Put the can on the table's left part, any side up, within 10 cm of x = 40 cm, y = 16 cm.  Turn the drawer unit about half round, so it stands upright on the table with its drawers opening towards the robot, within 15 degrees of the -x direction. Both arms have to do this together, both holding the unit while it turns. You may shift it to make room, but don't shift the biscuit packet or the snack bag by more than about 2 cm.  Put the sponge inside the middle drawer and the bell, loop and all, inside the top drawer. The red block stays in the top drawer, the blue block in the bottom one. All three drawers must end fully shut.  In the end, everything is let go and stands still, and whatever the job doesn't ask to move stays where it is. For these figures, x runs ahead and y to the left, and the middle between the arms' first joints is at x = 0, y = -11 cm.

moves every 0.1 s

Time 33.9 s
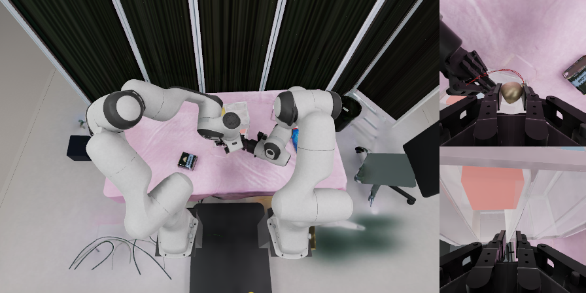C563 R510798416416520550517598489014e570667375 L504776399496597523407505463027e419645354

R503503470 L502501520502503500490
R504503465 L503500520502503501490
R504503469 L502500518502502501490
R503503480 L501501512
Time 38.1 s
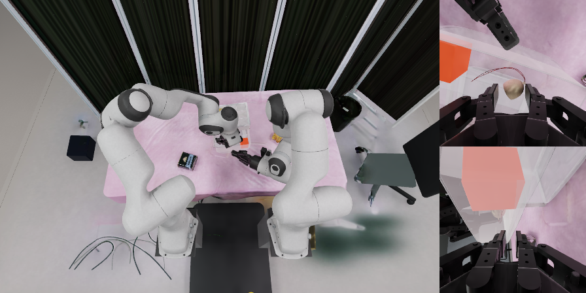C563 R513799394416521550518598489014e563666374 L504795410498599513409504459038e418663367

R499499506 L497458500500500500486
R498499512 L497461499500500500486
R498499515 L499467497500501500489
R497500520 L498466498
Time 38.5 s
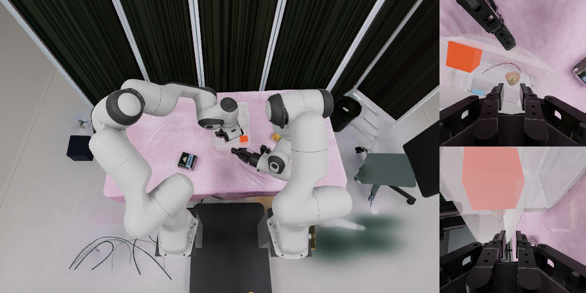C563 R513799398416521550518598489014e562666374 L504777411498599514409504460024e416652359

R496501524e491501499 L498464499
R496501527e491501500 L497465500
R496501530 L496474501499502501500
R496501532 L496483502499503501500
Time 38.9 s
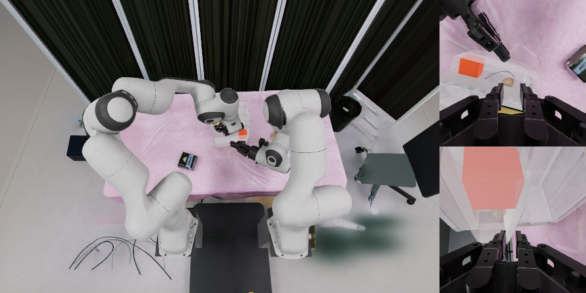C563 R511798410416521550517598489014e560666373 L504765411498599514408503461024e414647353

R496502528 L495492505499503500500
R497503520 L495497507499504500500
R497503509 L495501507498504500500
R497503508 L496501507498504500500
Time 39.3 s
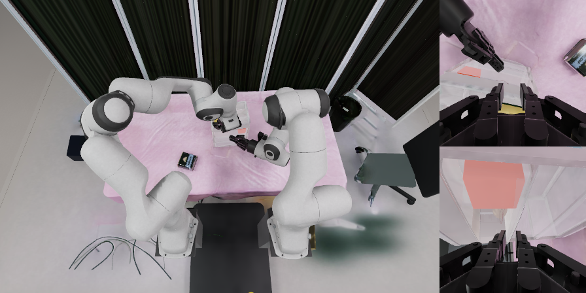C563 R511798417416521550518598489014e560666373 L502764414498599512406503466024e412648352

R498503506 L497500507499505501500
R498503503 L496500507499505501500
R498503500500500500520 L497500507499504500500
R498503500500500500520 L496501508499504500500
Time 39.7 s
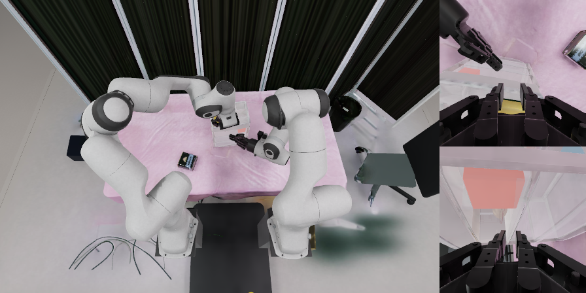C563 R511799419416521550518598489019e560666374 L500764417498599511404501472024e411649353

R498503500500500500519 L495501507499504500500
R497499500501499501510 L496500507499504501500
R500497496 L496499507499504500500
R504499490 L496500508499504500500
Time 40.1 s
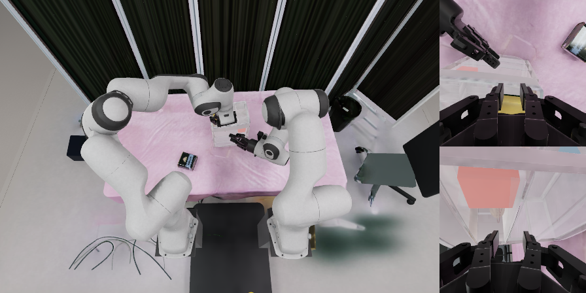C563 R511799418416521550518598489034e560667374 L499764420498600509403501477024e410651354

R510499482 L496501507499505500500
R512498478 L496501507499505501500
R510505483 L496500507499504501500
R506512489 L497500508499504500500
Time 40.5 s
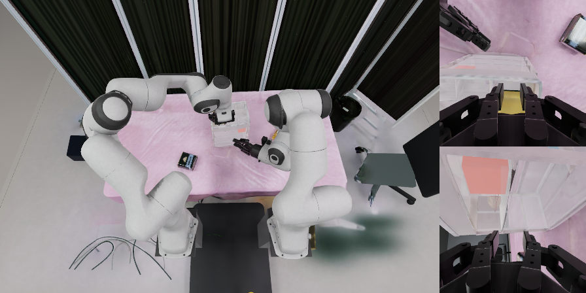C563 R516801411416521550518598489034e562668375 L497765422498600508401500484024e409653355

R499520498 L497500507499503500500
R496520501 L497500505499503500500
R496516504 L498500503
R496511504 L499499503
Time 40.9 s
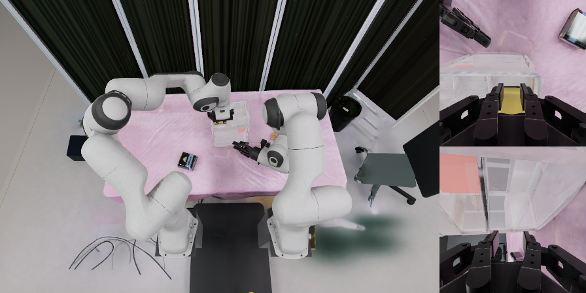C563 R516809411416521550518598489034e561676377 L496765424499600507401500487024e409654356

R497509502 L499500502500501500500
R497508502 L499500502
R497507501 L499500501500502500500
R497506501 L499500502
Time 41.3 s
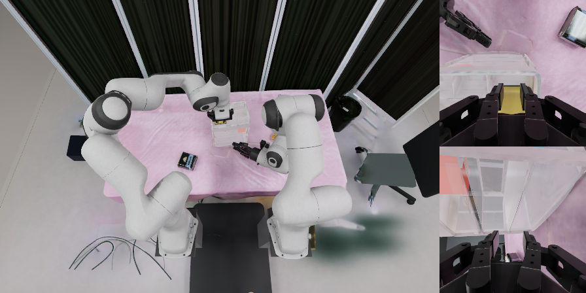C563 R515812412416521550518598489034e561679378 L496765425499600507401499489024e409654356

R497506501 L499500502
R497506502 L499500502
R497504501 L499500502
R498501500
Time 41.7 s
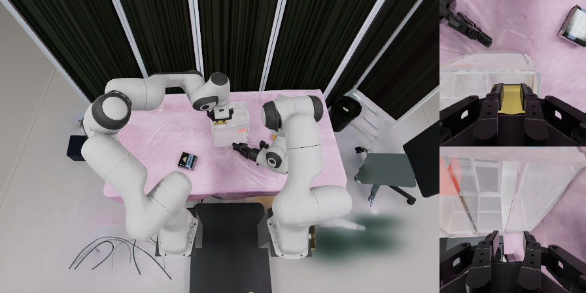C563 R515815412416521550518598489034e561682379 L495765425499600507401500489024e409654356

R498499500
R498498500
R498499500
R498499500
R498499500
R498499500
R498499500
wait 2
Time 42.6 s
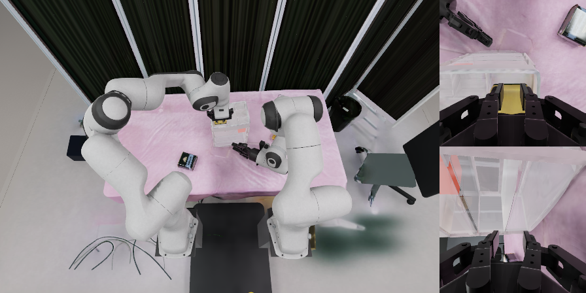C563 R515814412416521550518598489034e561682379 L495765425499600507401499489024e409655356

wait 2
L500505500
L500511500
L501519500
L502522501
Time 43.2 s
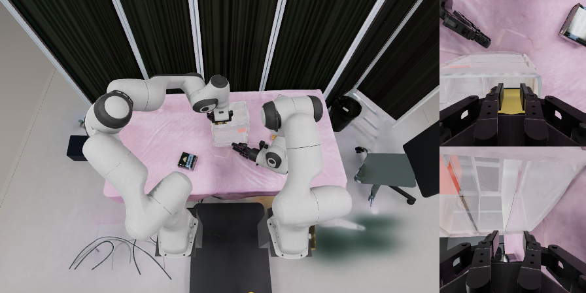C563 R514814412416520550518598489034e561682379 L495770425498600507401499489024e409657358

L502519502
L501515503
L500505507
L500498510
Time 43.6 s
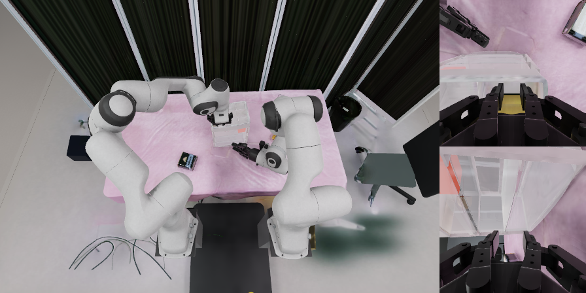C563 R514814412416520550518598489034e561682379 L495775427499600507401499489024e409659360

L501488509
L501482505
L500478504
L498478506
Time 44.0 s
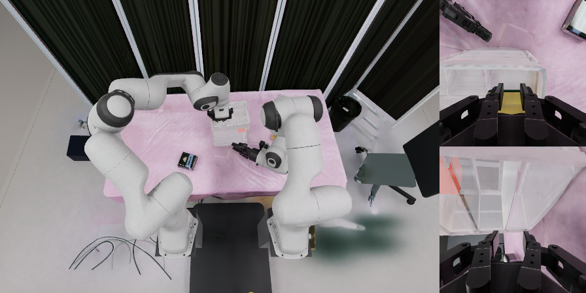C563 R514814412416520550518598489034e561682379 L495768429499600507401500489024e409658359

L498481507
L499483508
L499484510
L498485512
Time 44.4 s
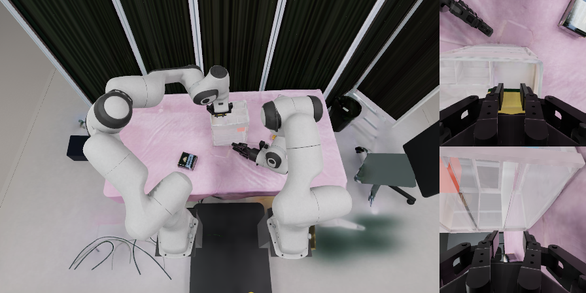C563 R514814412416520550518598489034e561682379 L495762433499600507401500489024e409656358

L498487513
L498489514
L499491515
L499492517
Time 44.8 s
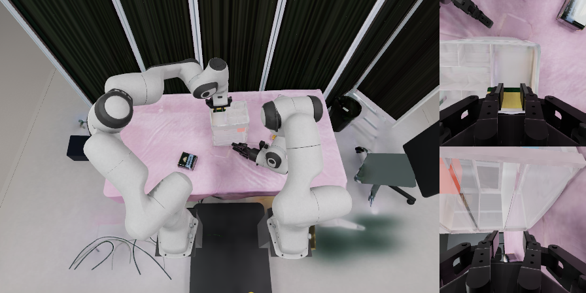C563 R514814412416520550518598489034e561682379 L494757439499600508401499489024e410656358

L499495518
L499498517
L500499515
L500499513
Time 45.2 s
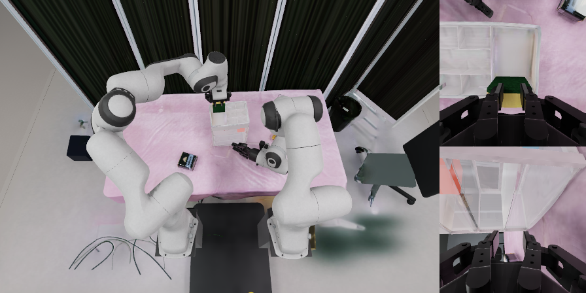C563 R514814412416520550518598489034e561682379 L493756446499600508401499489024e412658361

L500497510498501500500
L500494509
L500492509491501499540
L500491510485502499540
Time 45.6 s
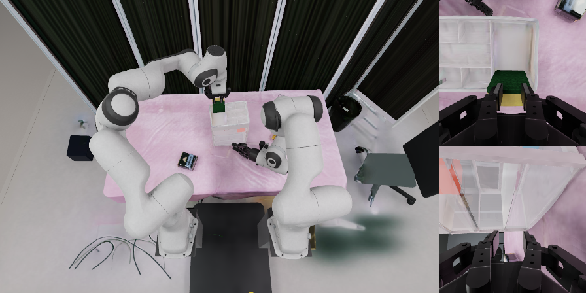C563 R514814412416520550518598489034e561682379 L492754449499600500400499490031e414660363

L501493510483502499540
L502494510488501499540
L503495505490501499540
L500495505491501499532
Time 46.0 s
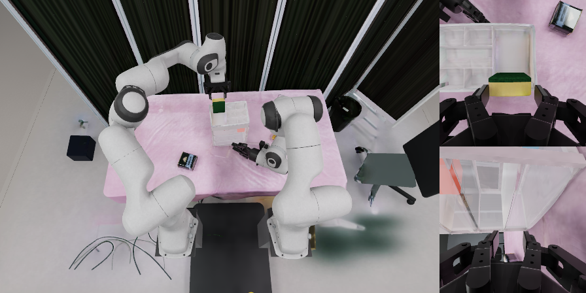C563 R514814412416520550518598489034e561682379 L492752452501598482400499492067e420667370

L500496506490501499523
L502496507490501499514
L502496505494501500505
L502497503
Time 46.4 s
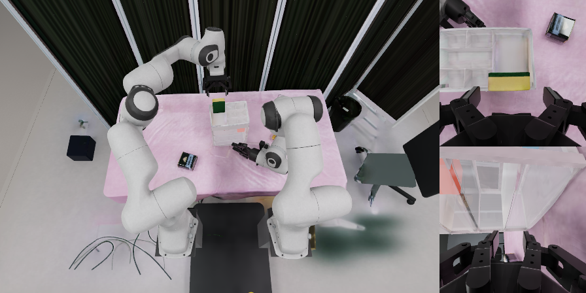C563 R514814412416520550518598489034e561682379 L492751454501596472400499494085e426671374

L501498499
hold
L500498500
L502498500
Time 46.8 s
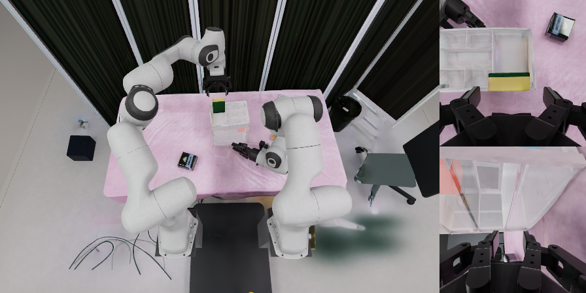C563 R514814412416520550518598489034e561682379 L492751454501596472400499494085e426671374

L501498499
hold
hold
hold
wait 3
